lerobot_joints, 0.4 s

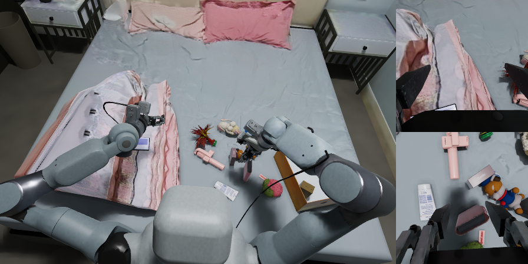R joints -84 -65 40 107 103 -27 -40, 447 -183 151, 14 24 -96, 87 -49 0, 55. L joints 112 21 -100 -123 -139 30 -56, 551 226 286, 82 -8 -57, -11 -99 -1, 101. Camera -95 -9 1115, 56 3 -83, 8 -100 2
{"right_j1.pos": -83.9, "right_j2.pos": -65.4, "right_j3.pos": 40.0, "right_j4.pos": 106.9, "right_j5.pos": 103.0, "right_j6.pos": -26.5, "right_j7.pos": -39.7, "right_grip.pos": 54, "left_j1.pos": 111.9, "left_j2.pos": 20.7, "left_j3.pos": -99.9, "left_j4.pos": -123.4, "left_j5.pos": -138.9, "left_j6.pos": 29.9, "left_j7.pos": -56.1, "left_grip.pos": 100}

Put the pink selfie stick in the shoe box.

{"right_j1.pos": -90.9, "right_j2.pos": -72.2, "right_j3.pos": 45.4, "right_j4.pos": 105.3, "right_j5.pos": 111.6, "right_j6.pos": -26.1, "right_j7.pos": -32.9, "right_grip.pos": 54, "left_j1.pos": 111.9, "left_j2.pos": 20.7, "left_j3.pos": -99.9, "left_j4.pos": -123.4, "left_j5.pos": -138.9, "left_j6.pos": 29.9, "left_j7.pos": -56.1, "left_grip.pos": 100}
